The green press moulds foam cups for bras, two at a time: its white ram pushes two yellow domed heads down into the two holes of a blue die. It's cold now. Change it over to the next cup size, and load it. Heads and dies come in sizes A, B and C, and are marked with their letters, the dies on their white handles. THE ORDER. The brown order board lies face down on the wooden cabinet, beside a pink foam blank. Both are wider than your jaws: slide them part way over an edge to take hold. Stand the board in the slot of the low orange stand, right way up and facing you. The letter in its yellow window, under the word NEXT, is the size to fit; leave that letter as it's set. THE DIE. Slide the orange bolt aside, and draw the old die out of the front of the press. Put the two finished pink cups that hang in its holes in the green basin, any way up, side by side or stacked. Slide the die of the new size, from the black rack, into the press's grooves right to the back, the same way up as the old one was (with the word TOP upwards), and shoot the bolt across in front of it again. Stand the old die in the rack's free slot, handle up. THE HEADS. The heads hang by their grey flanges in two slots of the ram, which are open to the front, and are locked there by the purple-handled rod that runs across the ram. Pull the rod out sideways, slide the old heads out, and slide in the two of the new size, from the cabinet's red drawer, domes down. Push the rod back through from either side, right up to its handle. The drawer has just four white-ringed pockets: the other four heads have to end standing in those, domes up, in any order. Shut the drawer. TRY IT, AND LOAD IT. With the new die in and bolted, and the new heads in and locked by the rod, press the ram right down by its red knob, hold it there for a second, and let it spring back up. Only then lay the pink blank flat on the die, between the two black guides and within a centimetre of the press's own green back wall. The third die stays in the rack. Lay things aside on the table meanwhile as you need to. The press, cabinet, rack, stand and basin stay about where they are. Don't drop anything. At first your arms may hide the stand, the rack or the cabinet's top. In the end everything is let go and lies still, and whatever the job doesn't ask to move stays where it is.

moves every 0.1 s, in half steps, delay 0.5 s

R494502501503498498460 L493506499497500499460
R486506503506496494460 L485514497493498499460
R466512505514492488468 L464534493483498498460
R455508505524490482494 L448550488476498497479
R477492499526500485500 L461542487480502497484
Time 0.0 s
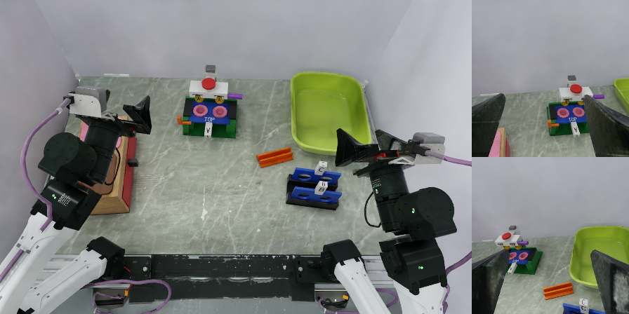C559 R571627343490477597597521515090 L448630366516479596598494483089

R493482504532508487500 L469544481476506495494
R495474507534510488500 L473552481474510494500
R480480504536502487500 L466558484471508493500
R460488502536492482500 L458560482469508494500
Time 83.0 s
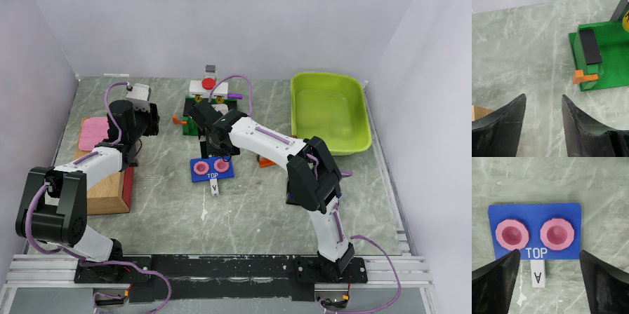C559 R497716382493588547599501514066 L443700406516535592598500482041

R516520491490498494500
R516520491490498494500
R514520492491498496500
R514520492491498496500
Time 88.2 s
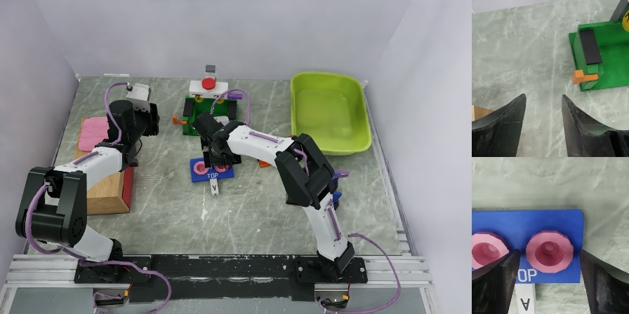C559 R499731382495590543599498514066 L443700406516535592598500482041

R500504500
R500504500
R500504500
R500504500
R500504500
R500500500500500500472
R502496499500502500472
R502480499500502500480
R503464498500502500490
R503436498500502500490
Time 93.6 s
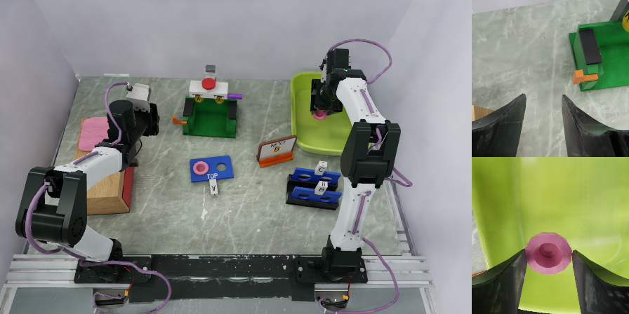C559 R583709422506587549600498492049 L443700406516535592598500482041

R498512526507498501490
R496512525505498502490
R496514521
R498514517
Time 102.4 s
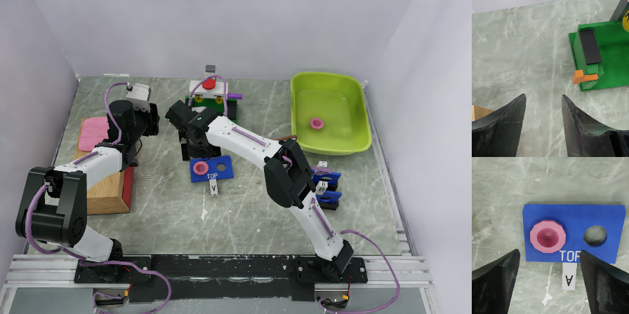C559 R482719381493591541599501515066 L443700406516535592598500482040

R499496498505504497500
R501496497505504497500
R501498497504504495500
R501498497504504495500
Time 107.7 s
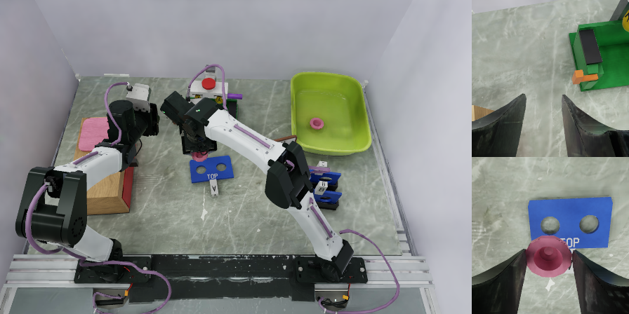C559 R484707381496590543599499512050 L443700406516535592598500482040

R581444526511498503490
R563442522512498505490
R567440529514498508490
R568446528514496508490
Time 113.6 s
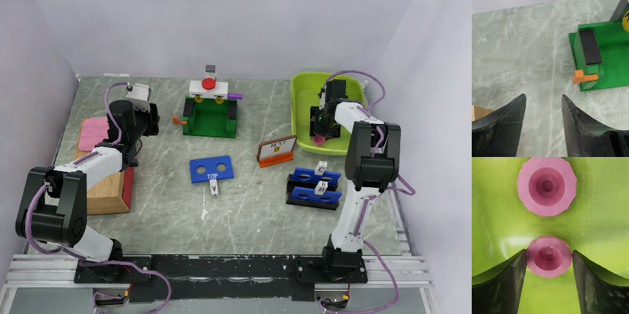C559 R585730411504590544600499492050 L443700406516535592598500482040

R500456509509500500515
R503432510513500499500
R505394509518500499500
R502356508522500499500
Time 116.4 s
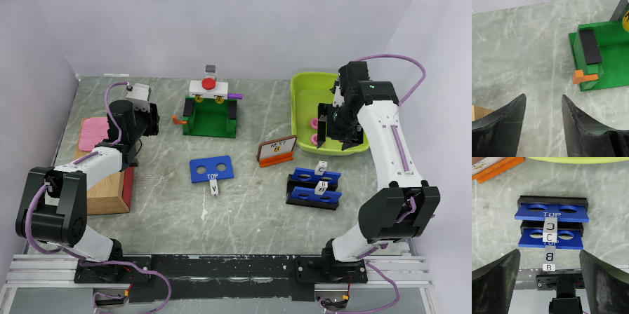C559 R575682370502595532600502490064 L443700406516535592598500482040

R499516441476508497500
R498516451477506499500
R498518460478504501500
R498522463478504501500
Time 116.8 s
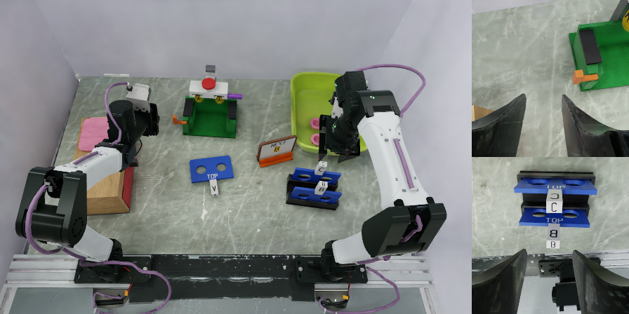C559 R572682359502597526599501489050 L443700406516535592598500482040

R497524465475504500500
R498522467475504500500
R500516470479504500500
R499516469480504502500
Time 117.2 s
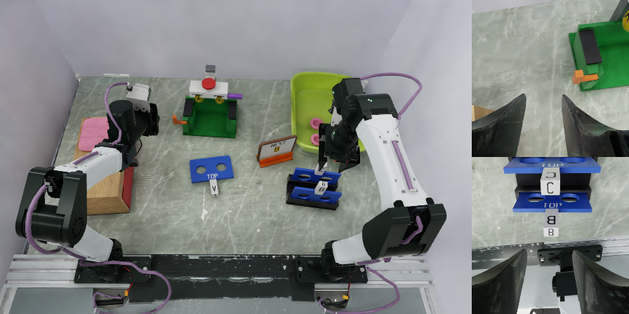C559 R572684354502598518599500487050 L443700406516535592598500482040

R500516468480504502500
R500514468480504502500
R500510470482504501500
R501504472486502499500
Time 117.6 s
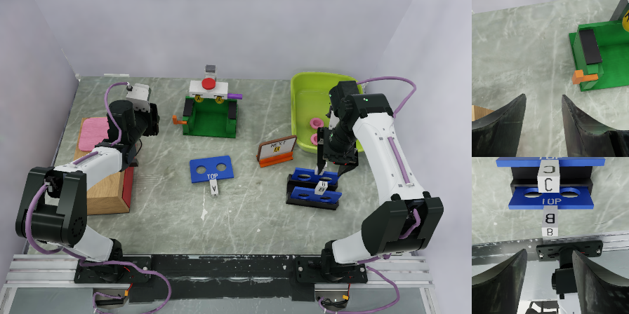C559 R572688352502599510599499487050 L443700406516535592598500482040

R501502472487502498500
R502500474488504500500
R503500473488504500500
R503500473487504498500
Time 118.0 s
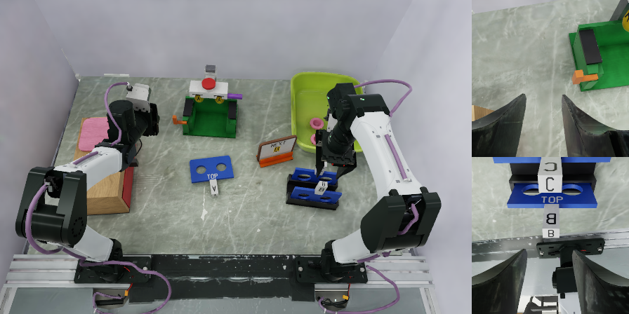C559 R572690352501600507599500488050 L443700406516535592598500482040

R502500474487504498500
R502500474488504500500
R504500475488504500500
R504500475488504500500
R502500474488504500500
R502500474488504500500
R502500474488502500500
R502500474488504500500
R502500474488502500500
R502500474488504500500
R502500474488502500500
R502500474488504500500
R502500474488502500500
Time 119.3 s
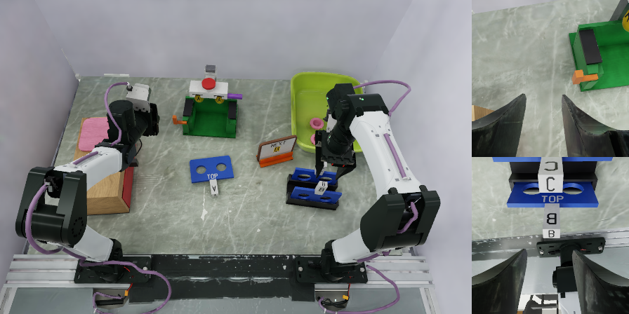C559 R572690352501600506599500488050 L443700406516535592598500482040

R502500474488504500500
R502500474488502500500
R502500474488504500500
R502500474487502498500
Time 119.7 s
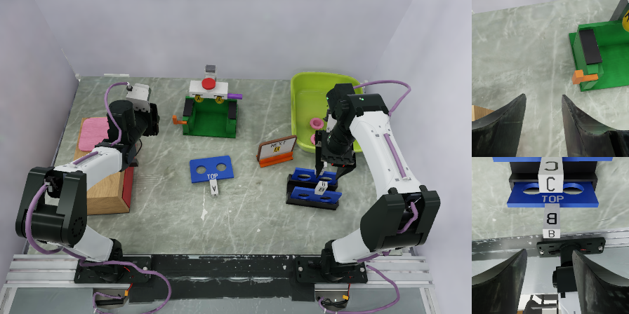C559 R572690352501600506599500488050 L443700406516535592598500482040

R502500474487504498500
R502500474488504500500
R504500475490504499500
R504500475490504499500
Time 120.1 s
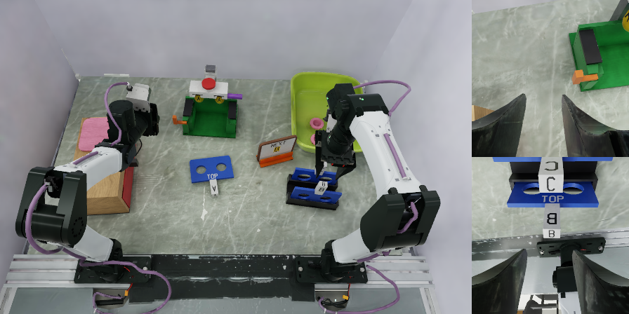C559 R572690352501600506599500488050 L443700406516535592598500482040

R503500476490504499500
R503504476490504499500
R503510476490504499500
R502524478490504499500
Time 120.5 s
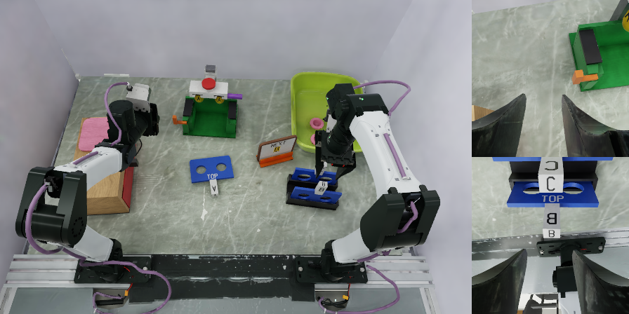C559 R572690351501600506599500488050 L443700406516535592598500482040

R502536483492504498500
R501546490495504498500
R500552496
R501536497
R500532500
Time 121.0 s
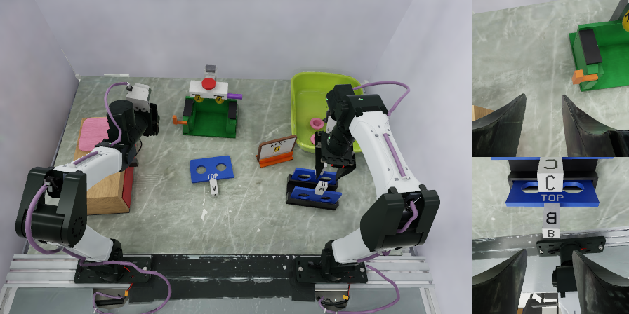C559 R572691351501600504599499488050 L443700406516535592598500482040

R502530499
R502532495
R502530492
R502524495
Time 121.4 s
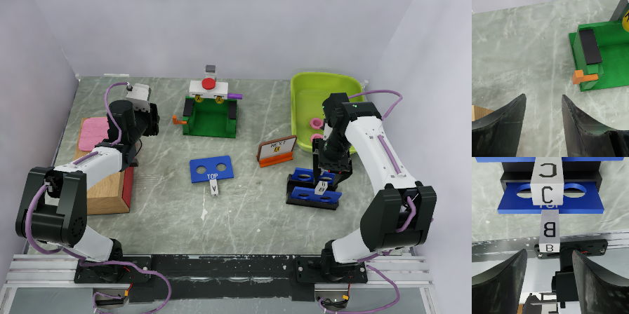C559 R572698350501600501599499488050 L443700406516535592598500482040

R502520495
R501520490
R501516490
R502518487496504500500
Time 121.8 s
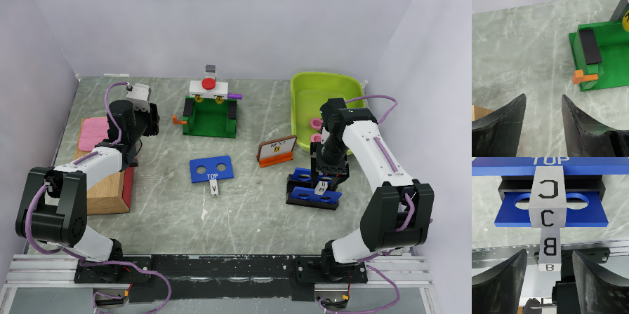C559 R572703350501600502599499488050 L443700406516535592598500482040

R500518488496504500500
R502516487495504498500
R500510488495504498500
R501504490495504498500
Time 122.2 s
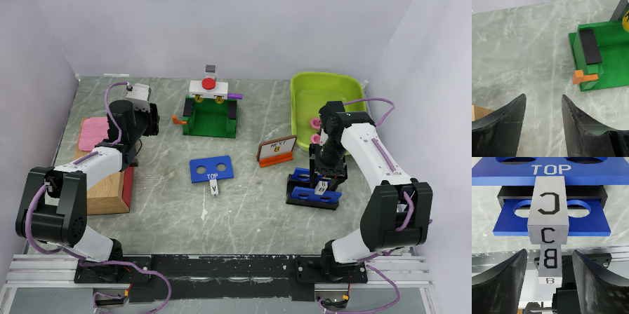C559 R572706351501600504599499488050 L443700406516535592598500482040

R502504487495504498500
R503502485495504498500
R503502485495504498500
R503502485493504499500
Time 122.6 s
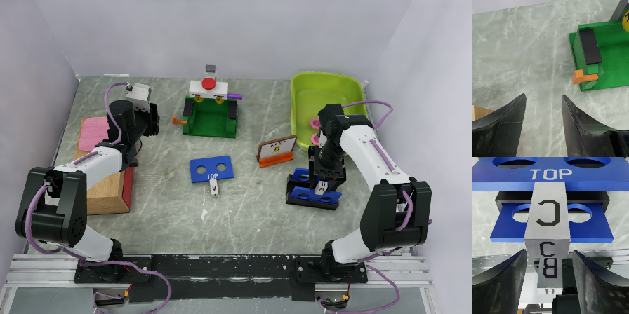C559 R572708351501600504599499488050 L443700406516535592598500482040

R503502485493504499500
R503502485493504499500
R503502485495504498500
R501502486495504498500
R501502486495504498500
R501502486495504498500
R501500486495504498500
R501500486495504498500
R501500486495504498500
R502500487495504498500
R501500486495504498500
R501500486496504500500
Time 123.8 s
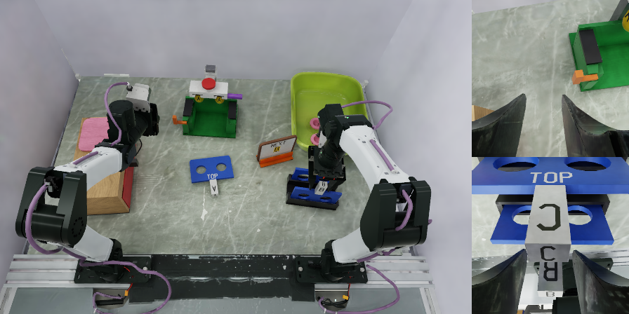C559 R572709351501600504599499488050 L443700406516535592598500482040

R501500486494504501500
R501500486496504500500
R500500488
R500500488
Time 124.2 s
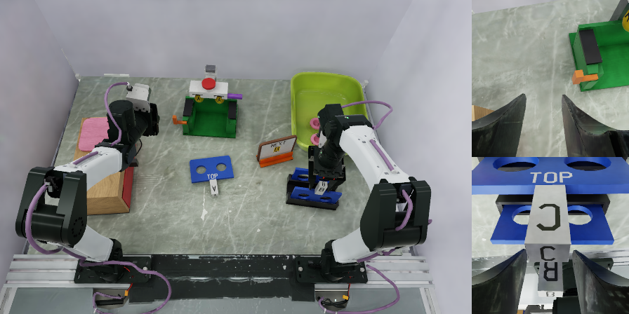C559 R571709351501600504599499487050 L443700406516535592598500482040

R500498488
R503498489
R503498489
R503498489
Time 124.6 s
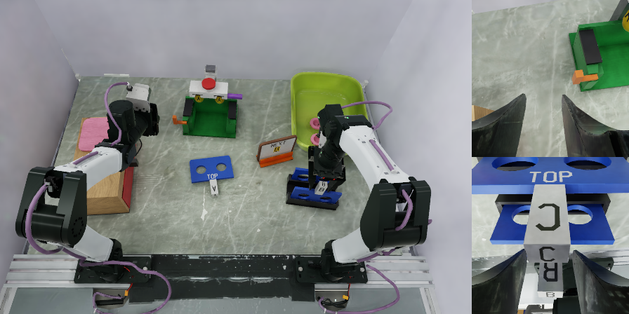C559 R571709351501600504599499487050 L443700406516535592598500482040

R500498488
R500498488
R500498488
R500496488496502500460
R500494488496502500460
R501480490496500500462
R501468493497500499479
R499450494497500499479
R499432494498500501479
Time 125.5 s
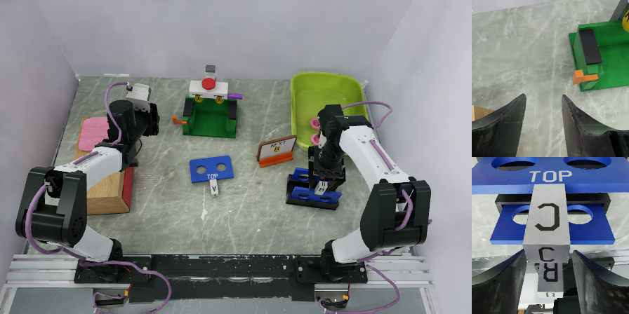C559 R571709351501600504599499486044 L443700406516535592598500482040

R496418493502502499490
R491414491504502500490
R473414492511502499490
R457412492517500497490
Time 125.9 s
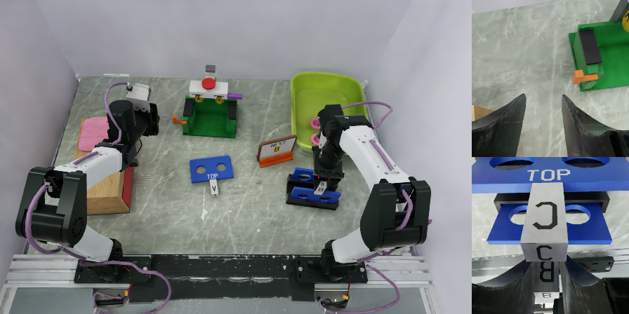C559 R572708351502600503599499486022 L443700406516535592598500482040

R434424496521500497490
R422434500523502496490
R434452505520504496490
R432462510519508497490
